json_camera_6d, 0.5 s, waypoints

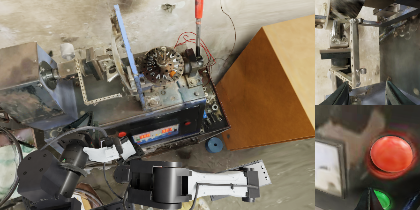R -145 162 822, -51 -54 67, 82 -55 18, 0. L -171 42 508, 16 -74 66, 11 68 73, 40. Camera 1015, 0 -29 -96
{"right": {"position": [-0.145, 0.162, 0.822], "rotation": [-0.271, -0.641, -0.718, 0.817, -0.548, 0.181], "gripper": 0.000}, "left": {"position": [-0.171, 0.042, 0.508], "rotation": [0.982, 0.043, -0.183, 0.106, 0.676, 0.729], "gripper": 0.040}}

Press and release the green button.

{"right": {"position": [-0.131, 0.167, 0.832], "rotation": [-0.303, -0.649, -0.698, 0.826, -0.544, 0.148], "gripper": 0.000}, "left": {"position": [-0.171, 0.042, 0.508], "rotation": [0.982, 0.042, -0.183, 0.107, 0.674, 0.731], "gripper": 0.040}}
